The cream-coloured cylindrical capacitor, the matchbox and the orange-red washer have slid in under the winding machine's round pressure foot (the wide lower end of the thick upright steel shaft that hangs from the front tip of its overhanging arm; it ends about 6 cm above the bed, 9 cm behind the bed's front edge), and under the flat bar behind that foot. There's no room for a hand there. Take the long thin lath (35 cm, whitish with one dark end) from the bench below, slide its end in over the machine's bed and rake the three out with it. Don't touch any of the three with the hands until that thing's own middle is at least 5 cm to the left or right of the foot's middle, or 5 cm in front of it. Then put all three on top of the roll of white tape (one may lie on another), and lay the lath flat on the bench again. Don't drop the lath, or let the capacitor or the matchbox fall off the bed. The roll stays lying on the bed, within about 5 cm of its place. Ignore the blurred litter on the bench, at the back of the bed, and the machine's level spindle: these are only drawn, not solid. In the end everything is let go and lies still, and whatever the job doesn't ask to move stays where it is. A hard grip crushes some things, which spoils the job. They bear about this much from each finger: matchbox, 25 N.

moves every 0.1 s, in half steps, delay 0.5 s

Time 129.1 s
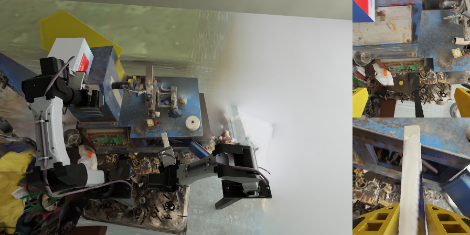C560 R489725326490564576597488523026 L410657361502589546600499499094

R487464506512502512490
R489466506510500510490
R491472504507500507490
R491476502503500507490
R492480500501500506490
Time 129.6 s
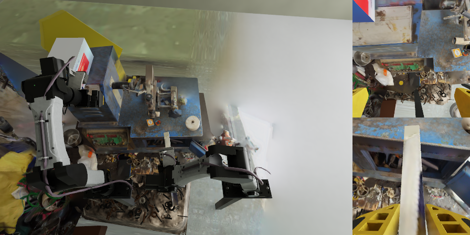C560 R489726327493562578599494514026 L410657361502589546600499499094

R496486499
R498492498
hold
hold
hold
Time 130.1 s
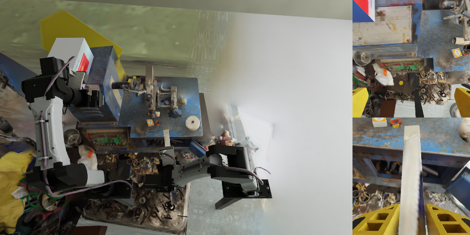C560 R488724328492559581599496513026 L410657361502589546600499499094

R495512517496498499490
R489520535494498499490
R490532561493500495490
R500544584492502488490
R505552591493502484490
R506562587492500480490
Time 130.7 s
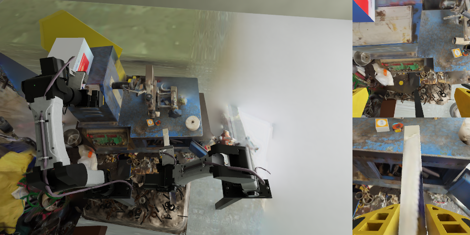C560 R487722328491558581599499512026 L410657361502589546600499499094

R505562580492498480490
R501554580493498484490
R502548565495498485490
R504544556494500487490
R502542531494498487490
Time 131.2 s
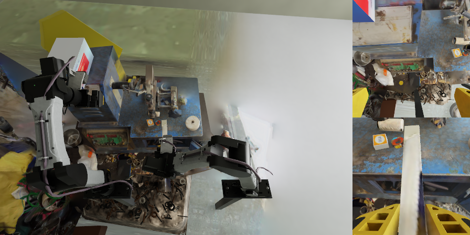C560 R484723343491558581600505507026 L410657361502589546600499499094

R501538515494496491490
R499536504494496491490
R500534502493496493490
R502534502493496493490
R504536501493496493490
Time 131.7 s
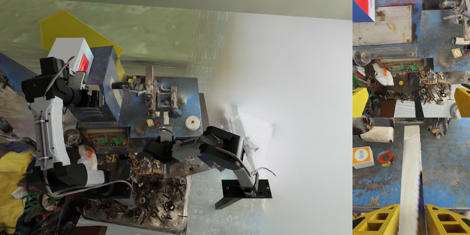C560 R485727357496559581600502504026 L410657361502589546600499499094

R504530503495498493490
R504520501
R487516502
R473520501498502500490
R462522499
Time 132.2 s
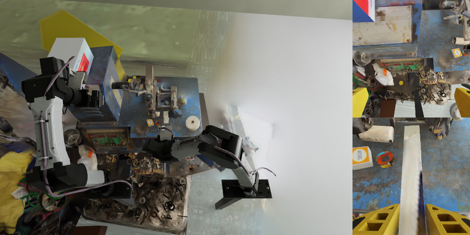C560 R484728358496560580600500505026 L410657361502589546600499499094

R459520492
R458518488
R454518485
R451518480
R449518480496500499490
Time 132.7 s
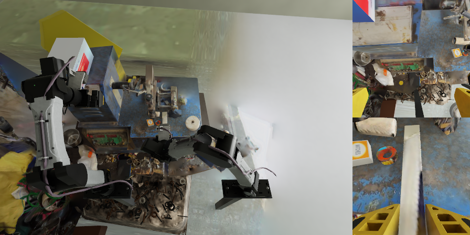C560 R482731360498560580600498504026 L410657361502589546600499499094

R451518480
R449520480
R451520480
R451520480
R453520479
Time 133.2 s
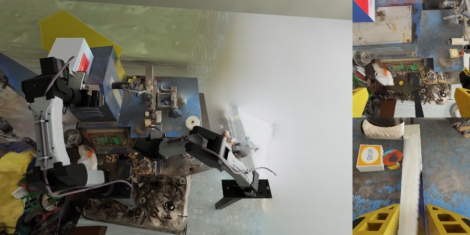C560 R473731361499559580600497503026 L410657361502589546600499499094

R451522478
R451520478
R449522480
R455512479494498501490
R459504478494496501490
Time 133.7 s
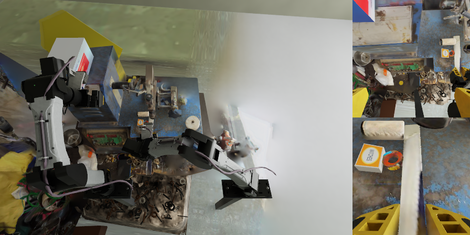C560 R462731361500559581600497502026 L410657361502589546600499499094

R486480477495494503490
R507458475495492503490
R525438466498490502490
R531416455499488504490
R522418427500486508490
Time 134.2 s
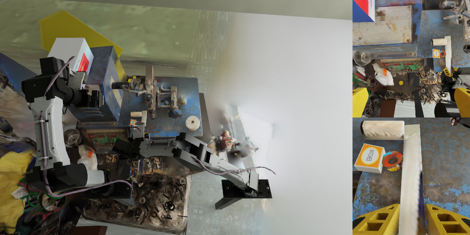C560 R453731361500560580600496502026 L410657361502589546600499499094

R515426401502482509490
R509446400501482506490
R511460412501486504490
R510468449501494506490
R510468478502500509490
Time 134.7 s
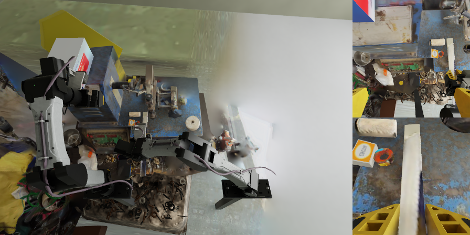C560 R456728358498562579600495506026 L410657361502589546600499499094

R508464491502502509490
R507462493502502509490
R505462495502502511490
R505462495502502511490
R503466496502502509490
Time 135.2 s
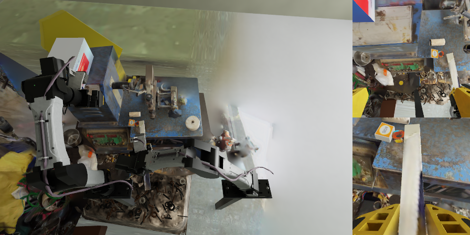C560 R457724342490562578598493518026 L410657361502589546600499499094

R502478498503502505490
R504494499
R504504499
R502504498
hold
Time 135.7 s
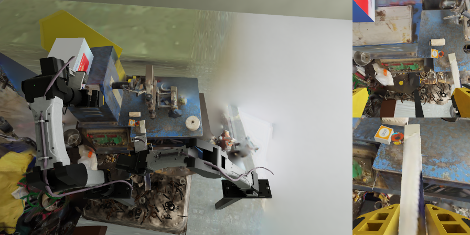C560 R458721341489562578598496517026 L410657361502589546600499499094

hold
hold
R500504498
hold
R500504500
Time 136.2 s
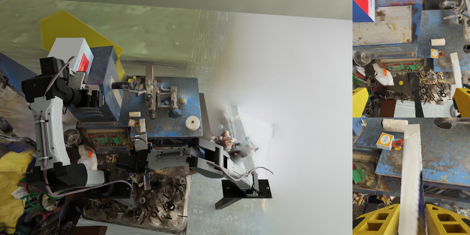C560 R458719342489561578599498516026 L410657361502589546600499499094

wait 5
R491496472496476499490
R483488442492454498490
R490478415491424496490
R492462405490404500490
R507466422493390497490
R518484440497384493490
R526502452502380492490
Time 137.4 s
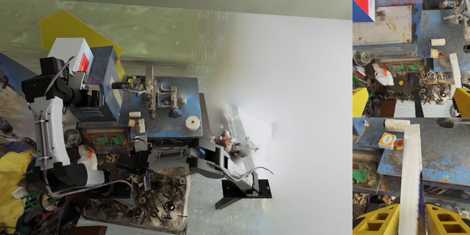C560 R458720340485561578598499520026 L410657361502589546600499499094

R532508459503380494490
R528498469508386502490
R523486474510390510490
R520520494512410511490 L503516515509494504500
R522560512515428509490 L506530530517488505500
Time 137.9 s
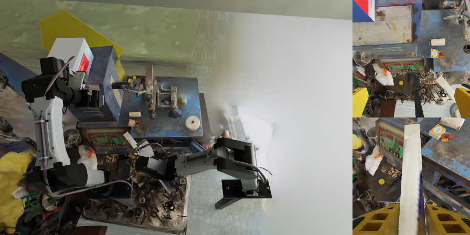C560 R459714327442560555572507569026 L410657361502589546600499499094

R515614505508446502490 L529562530521486506500
R518664493501458494490 L544580525524486505500
R518682483495466493490 L557596521524486503493
R517676485493472495490 L559604522524486501493
R518670491493476497490 L561608524524486501493
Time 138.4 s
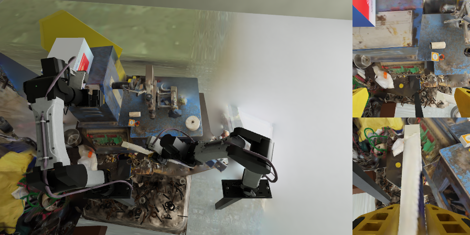C560 R467716331421557522527502596026 L411659364501587549600499499094

R509660498492478498490 L559610524522488500500
R500652502495478503490 L548606526518490499500
R498648502495480505490 L542604526516490499500
R498640498495482505490 L530606532512490500500
R503634494495484503490 L523610531510492502500
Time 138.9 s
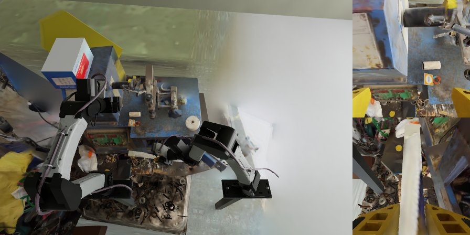C560 R470748335420559511512498599026 L424678373499574567600501500087

R500600492497486506490 L510608532506492503500
R498572489497486507490 L505608529503494505500
R498550487496488509490 L502594521499494506500
R498540489496488509490 L502580511495496507500
R501528486495488507490 L499544504497496506500
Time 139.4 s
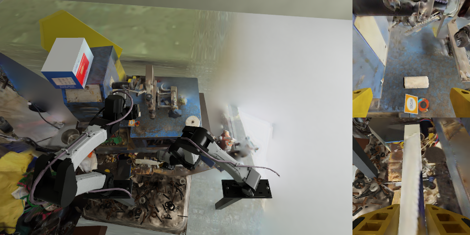C560 R472782337422562506507499600026 L437699382501561579600498501085

R503516484493488505490 L498520500
R507512483493490505490 L496504497
R509510483493490505490 L498504498
R509510483493490503490 L499504496
R509512483493490503490 L499504496
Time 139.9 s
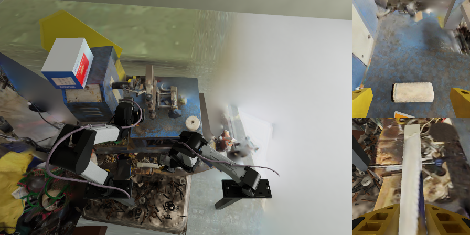C560 R471796338421561506506498600026 L439718388499560580600499503085

R507510483493490503523 L496504497
R507508483496492501523
R505504487496494501519
R505504493
R505504497
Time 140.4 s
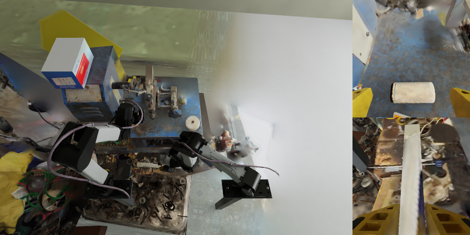C560 R471796338421561505505499600026 L439719389498559580600500503085

R504504499
R507488497
R509470498
R513448496
R506426503
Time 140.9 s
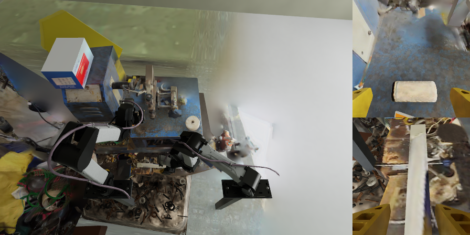C560 R471797336419559500500501600047 L438719388496559580600500504085

R491416513
R480416519507502507500
R480436519507502507500
R483456515505502505500
R485466515
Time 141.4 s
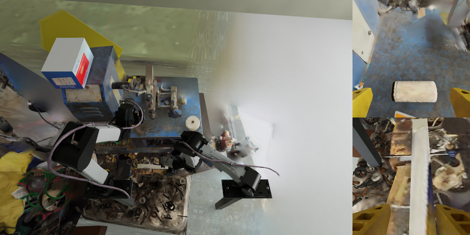C560 R476796333421562498500503600047 L438719388496559580600500504085

R483466515503502505500
R483466515503502505500
R483466515505502505500
R483470515505502505500
R490482510
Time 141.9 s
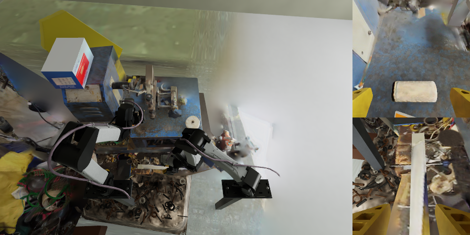C560 R476789334421561498500503600047 L438719388496559580600500504085

R499494506
hold
hold
hold
hold
hold
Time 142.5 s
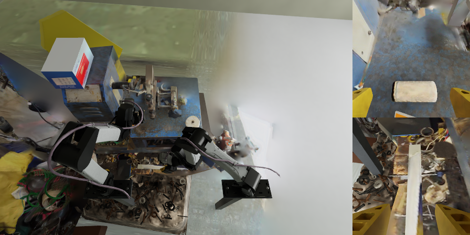C560 R474784335419559500500501600047 L438719388496559580600500504085

hold
hold
hold
R507476503501508496500 L502514509500502498493
R517454507502516492500 L505530515502502498493
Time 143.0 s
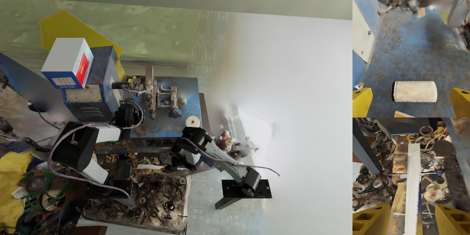C560 R474785336420560500501501600047 L438719388496559580600500504085

R523414507502522492500 L503546517
R526386501499524494500 L502554513
R538372495497526493500 L500548508496500501500
R542368492497526493500 L501542504
R553372492497528493500 L499522504
R560374495497528493500 L499510504
R565376498497530493500
R567376501497530493500
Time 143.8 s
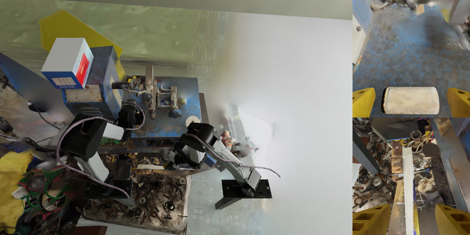C560 R480769336424565509512500599047 L440726391497558582600500504078

R568374507499532496500
R569372513500534498500 L499498504
R572376520498536500500 L499498504500502500474
R573378524498538500500 L502498502500502500474
R569374534498540502507 L500498502500502500489
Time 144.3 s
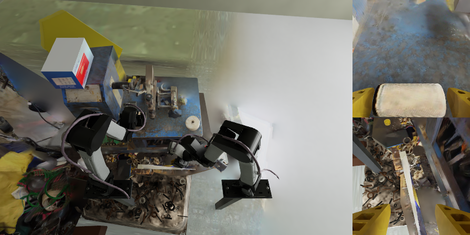C560 R494741333432571518527501596047 L440730392497559581600500504078

R565362541501540506507 L500498502500500500490
R572368547499542506508 L500498502500500500490
R578376548497542504505 L500498502
R585388553495544503509 L496474499
R589392556496544501507 L494452497504498501490
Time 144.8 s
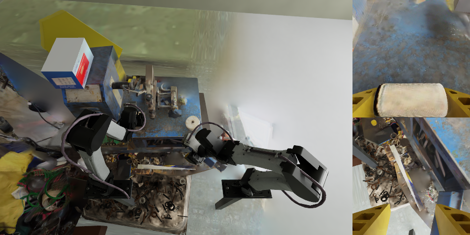C560 R513717333444578528547502588049 L440731392497559581600500504064

R597400557496544501511 L485424481508492502490
R599404558496544499508 L477402471514486501490
R603410559493542497511 L474410426513478505490
R604414561491542494508 L473434385509470508490
R608416564491542494511 L520456374507472503490
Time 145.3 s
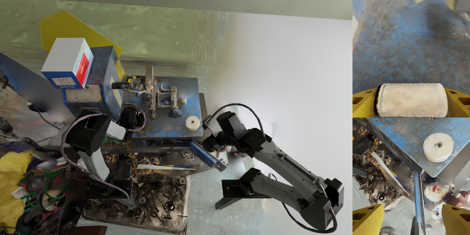C560 R534694340458581540573504568062 L440730391497561579600501504064

R610416562493542495507 L556456389515476497490
R604422563493540495509 L596458417518480491490
R598426562493536497507 L611464432517478487490
R577442554494526497506 L632458462519476485490
R560458548498520498500 L648454484522474482490
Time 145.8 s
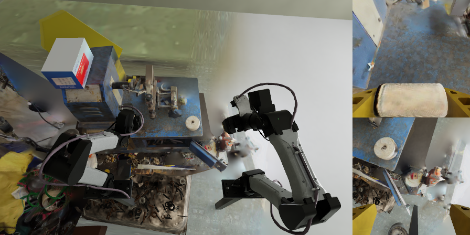C560 R560675350479586547594504534080 L439718376491561578600504508064

R532478533500508498500 L650458494522470482490
R515490525 L651464499520470481490
R507498518 L655466501522472482490
R505498517 L660466502522476482490
R505500517 L660470517519482483490
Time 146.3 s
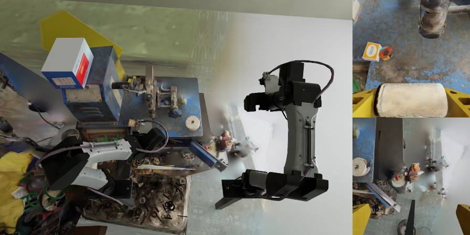C560 R581660359494589546600504505092 L463716357489564576599510506064

R502500519 L657476530519486483490
R503502515 L614484563517490485490
R502500509 L577494584517494487490
R501496504 L536496601515496495490
R500496502 L512498616512496500490
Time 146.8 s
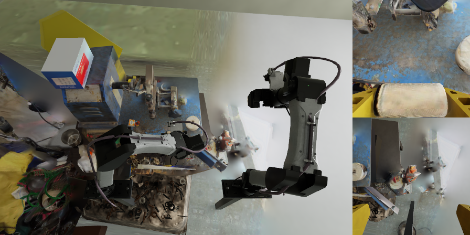C560 R584658361496589546600503503093 L496715355480563575598510517064

L499498600509496506490
L499498579509498506490
L504494544507500505490
L504490521507502505490
L504488509505502505490
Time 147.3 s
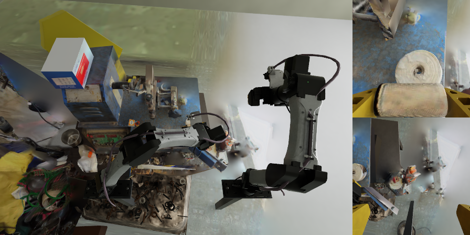C560 R584658362496589546600503503093 L517716368484562577597497523064

L504488509506500503490
L502488509506500501490
L502488509506498503490
L499490506506498503490
L499492506506498503490
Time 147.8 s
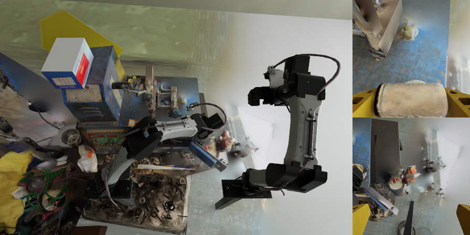C560 R584658362496589546600503503093 L517718379482560578597498524064

L495494503
L497496504
hold
hold
hold
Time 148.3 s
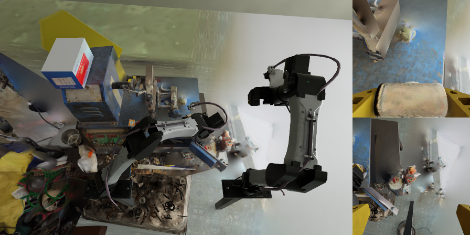C560 R584658362496589546600503503093 L518717380482560578597498524064

hold
L500518500
L500534502497500504490
L498542500497500506490
L496542499497500507490
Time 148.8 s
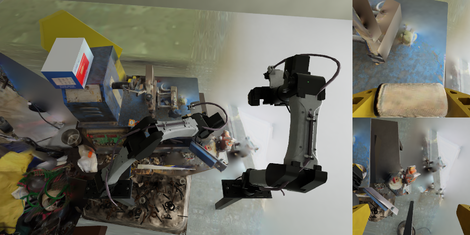C560 R584658362496589546600503503093 L517716381481558579597499524064

L500522500
L502508502
L502504500
L500504500
L500504500
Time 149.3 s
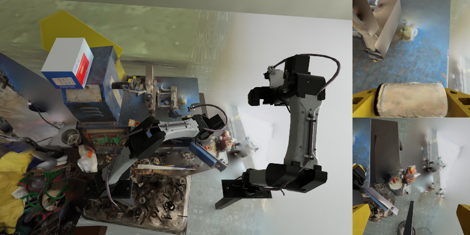C560 R584658362496589546600503503093 L517721381480558579597501524064

L500504500
L500504500498500498518
L500504500498500500518
L498506500498500500511
L498504500
L498504500
L498504498
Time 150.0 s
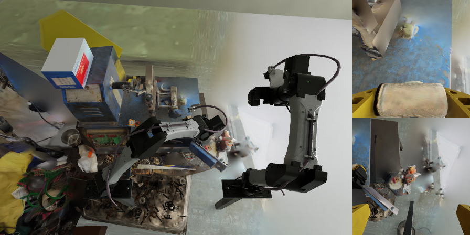C560 R584658362496589546600503503093 L517722381479558579597502524066

L498504498
L498504498
L498504498
L498504498
L498504498
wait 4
